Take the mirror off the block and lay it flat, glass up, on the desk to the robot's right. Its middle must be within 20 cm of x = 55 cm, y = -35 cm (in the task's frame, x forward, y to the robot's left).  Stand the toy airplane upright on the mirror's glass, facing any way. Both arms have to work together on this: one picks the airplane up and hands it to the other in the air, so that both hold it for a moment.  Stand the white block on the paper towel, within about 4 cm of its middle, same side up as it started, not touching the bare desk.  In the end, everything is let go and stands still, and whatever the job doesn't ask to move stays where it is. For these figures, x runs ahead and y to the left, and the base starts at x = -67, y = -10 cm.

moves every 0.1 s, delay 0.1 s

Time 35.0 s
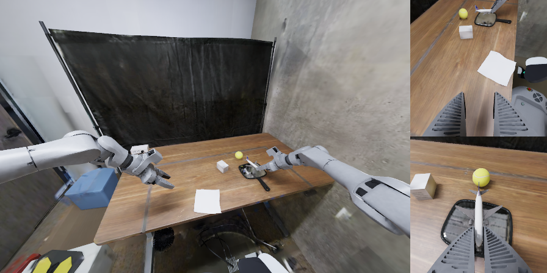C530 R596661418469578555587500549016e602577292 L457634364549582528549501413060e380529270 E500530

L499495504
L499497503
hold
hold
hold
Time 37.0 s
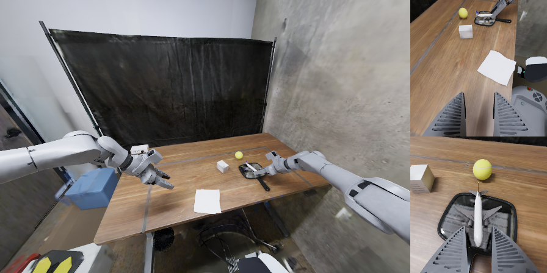C530 R596668417469578554587500550050e600579293 L457634364549582529549501413060e380529270 E500530

hold
R500491499
R501483497
R505472493
R507465491
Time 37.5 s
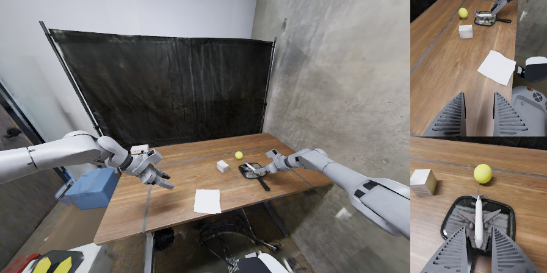C530 R596665417468578555586500550050e602578292 L457634364549582529549501413060e380529270 E500530

R494461493500500499510
R479460495499500499510
R459481501499498499520
R447500509500497500516
R436507512500497501522
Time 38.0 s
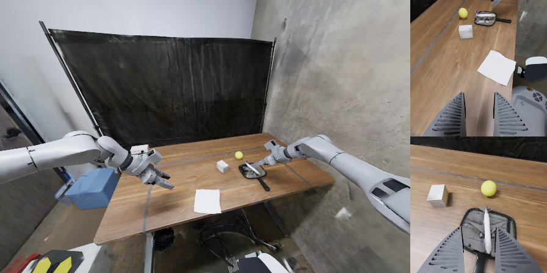C530 R586648416469578554586499551070e607575289 L457634364549582529549501413060e380529270 E500530

R436509512499497500516
R436509512499497500519e462510520
R437508514499497500513e459508520
R439508511499497500507
R443507511
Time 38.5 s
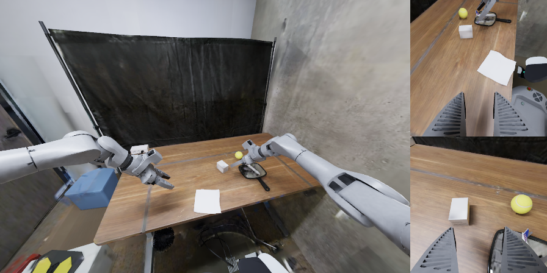C530 R555653422466579552583500555098e591580297 L457634364549582529549501413060e380529270 E500530

R455506509500498500500
R463505507
R481502505
R493500502
hold
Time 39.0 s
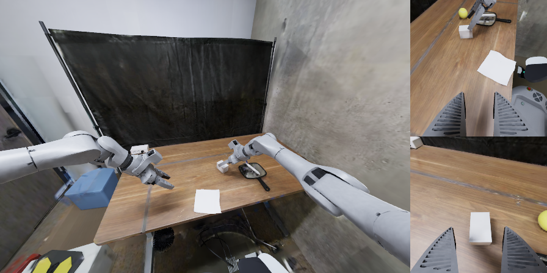C530 R537655426465579551582500557099e579580303 L457634364549582529549501413060e380529270 E500530

R502501501
R502501501
hold
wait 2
R498510504
R496521507
